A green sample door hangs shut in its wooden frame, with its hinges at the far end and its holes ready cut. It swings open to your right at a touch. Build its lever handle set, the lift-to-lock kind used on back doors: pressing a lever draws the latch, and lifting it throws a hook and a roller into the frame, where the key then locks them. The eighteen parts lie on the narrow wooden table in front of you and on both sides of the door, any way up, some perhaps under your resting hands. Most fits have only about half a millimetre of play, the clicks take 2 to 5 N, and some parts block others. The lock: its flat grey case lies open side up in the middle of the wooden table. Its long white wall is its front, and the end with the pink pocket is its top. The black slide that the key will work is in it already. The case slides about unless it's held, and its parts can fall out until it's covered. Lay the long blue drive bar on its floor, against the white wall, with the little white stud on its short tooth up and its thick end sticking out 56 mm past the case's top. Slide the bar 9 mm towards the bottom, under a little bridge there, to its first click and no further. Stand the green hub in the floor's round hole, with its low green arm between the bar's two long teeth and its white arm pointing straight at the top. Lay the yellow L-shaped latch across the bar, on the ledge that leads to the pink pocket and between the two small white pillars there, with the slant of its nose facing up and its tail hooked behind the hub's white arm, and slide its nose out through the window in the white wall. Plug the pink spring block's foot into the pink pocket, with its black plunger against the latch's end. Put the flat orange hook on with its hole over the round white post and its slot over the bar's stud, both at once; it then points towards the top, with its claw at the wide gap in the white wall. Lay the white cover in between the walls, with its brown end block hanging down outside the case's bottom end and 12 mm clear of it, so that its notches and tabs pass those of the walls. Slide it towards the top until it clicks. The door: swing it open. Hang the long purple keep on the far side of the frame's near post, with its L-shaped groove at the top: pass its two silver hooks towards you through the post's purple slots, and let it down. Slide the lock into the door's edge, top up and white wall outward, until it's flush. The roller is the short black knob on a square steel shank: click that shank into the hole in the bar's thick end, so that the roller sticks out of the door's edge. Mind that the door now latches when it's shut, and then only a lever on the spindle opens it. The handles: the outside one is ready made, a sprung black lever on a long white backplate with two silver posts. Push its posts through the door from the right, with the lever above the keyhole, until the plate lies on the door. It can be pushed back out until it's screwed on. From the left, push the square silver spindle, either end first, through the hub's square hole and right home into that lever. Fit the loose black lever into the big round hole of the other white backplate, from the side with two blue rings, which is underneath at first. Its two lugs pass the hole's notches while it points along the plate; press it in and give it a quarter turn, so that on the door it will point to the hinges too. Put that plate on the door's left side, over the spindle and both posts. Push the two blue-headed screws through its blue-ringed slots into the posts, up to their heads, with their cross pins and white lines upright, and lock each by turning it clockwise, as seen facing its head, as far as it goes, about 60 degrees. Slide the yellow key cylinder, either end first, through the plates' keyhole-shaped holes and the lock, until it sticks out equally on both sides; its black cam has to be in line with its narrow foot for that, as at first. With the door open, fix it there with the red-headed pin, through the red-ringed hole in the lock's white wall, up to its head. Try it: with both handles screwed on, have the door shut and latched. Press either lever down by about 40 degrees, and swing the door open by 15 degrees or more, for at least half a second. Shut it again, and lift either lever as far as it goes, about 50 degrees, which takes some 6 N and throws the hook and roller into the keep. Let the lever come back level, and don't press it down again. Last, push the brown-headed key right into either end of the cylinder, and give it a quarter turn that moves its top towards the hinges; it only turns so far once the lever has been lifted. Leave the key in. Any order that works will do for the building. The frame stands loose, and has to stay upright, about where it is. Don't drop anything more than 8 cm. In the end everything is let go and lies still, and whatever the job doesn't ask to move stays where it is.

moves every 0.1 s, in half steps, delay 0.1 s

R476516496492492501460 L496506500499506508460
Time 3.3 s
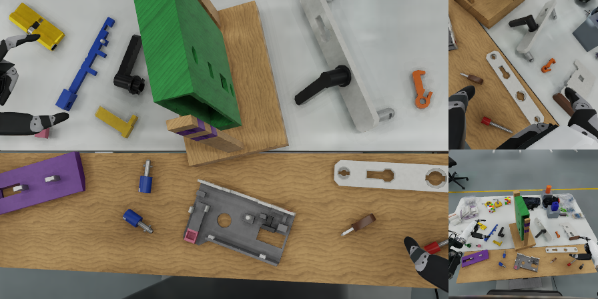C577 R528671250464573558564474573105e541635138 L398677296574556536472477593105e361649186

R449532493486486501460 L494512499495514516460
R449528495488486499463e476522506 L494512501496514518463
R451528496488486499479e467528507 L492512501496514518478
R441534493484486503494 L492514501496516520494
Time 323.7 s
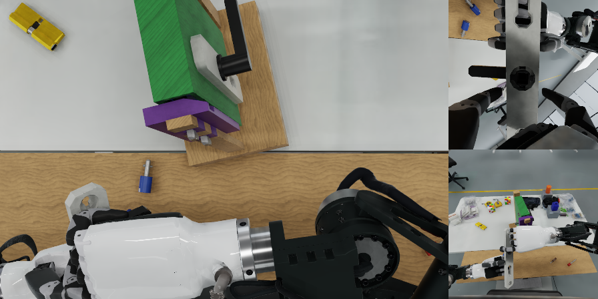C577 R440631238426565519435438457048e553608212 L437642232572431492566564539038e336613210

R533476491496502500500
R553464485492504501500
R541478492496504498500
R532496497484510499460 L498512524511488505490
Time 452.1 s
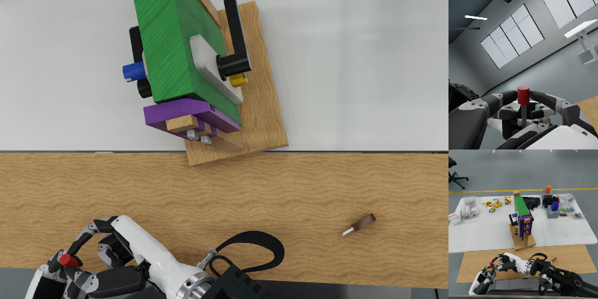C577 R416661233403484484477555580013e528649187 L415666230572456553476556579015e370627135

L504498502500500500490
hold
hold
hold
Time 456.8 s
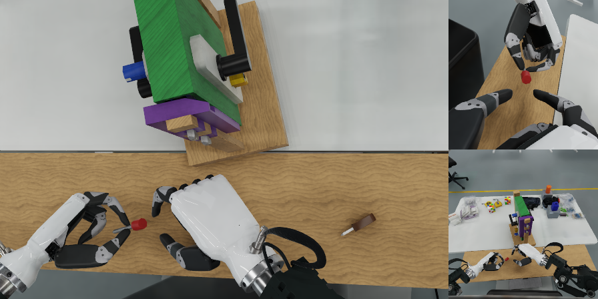C577 R440677244421561495472471591025e545636197 L427686243592538492497527596004e350638165

R507522509521498486500 L509514515504516522500
R494520505509500493500 L507506509503510514500
R488516501506500497500e483518490 L505506506503506510500
R490514501e487518485 L504504504503506506500
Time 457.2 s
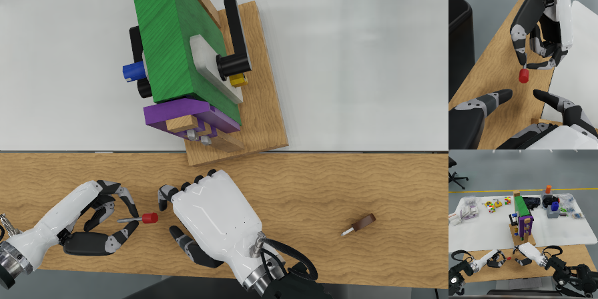C577 R441680246426567502469463587025e543637197 L429689245586550486502525597004e349639172

R489516495500498498500 L502504504503506506500
R492514497502498498500 L500506504501504506500
R492512499504500498500 L502506502501504506500
R492512499504500498500 L502506502501504506500
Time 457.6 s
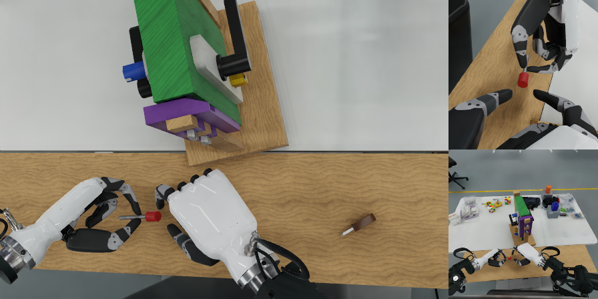C577 R439683246427568503468462587025e541639196 L430690246583553483504524597004e349640174

R494510497 L502504502
R496506498e495510488
R498504498e497508488
R499506494
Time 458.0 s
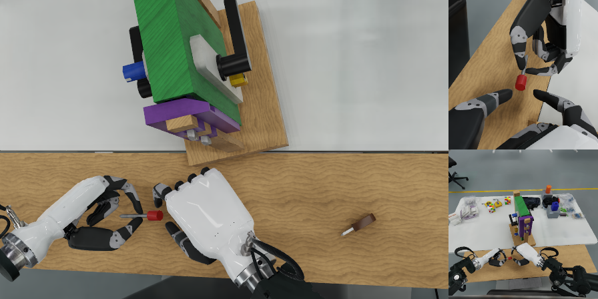C577 R439683246427568503468461586025e540640195 L430690246582554483505524597004e349640175

R500504496
R500504496
hold
hold
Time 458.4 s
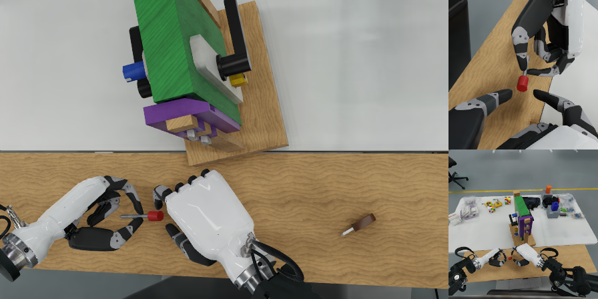C577 R439684245427568503467461586025e540640195 L430690246582554483505524597004e349640175

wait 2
R492506501
R488512501498500498500
R488510499
R490508499
R490508501498500498500
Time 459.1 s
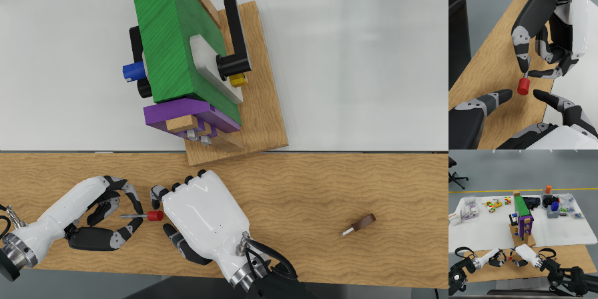C577 R437686245428569502467463587025e538641195 L430690246582554483505524597004e349640175

R490508501
R490508499
R492506499498498500500
R494504501498498500483
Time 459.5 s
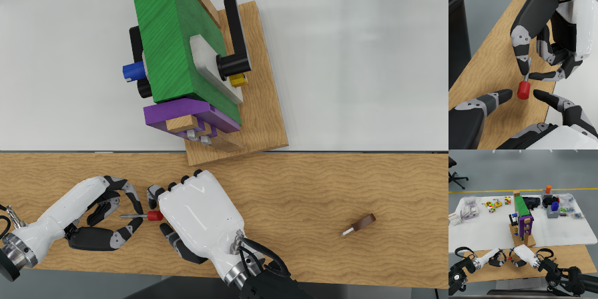C577 R435688245428569501467464587025e536642196 L430690246582554483505524597004e349640175

R498504502500500500483
R498500500500500500481
R500500500500500500489
R500500500500500500491
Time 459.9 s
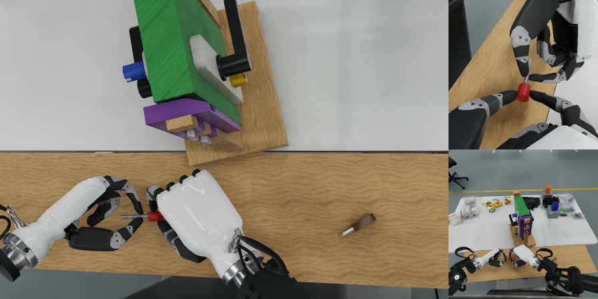C577 R434688245428569501466464587014e536642196 L430690246582554482505524597004e349640175

R500500500500500500491
R500500500500500500491
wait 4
L500500500500500502524
L500500500500500502524
L500498500500500500513
hold
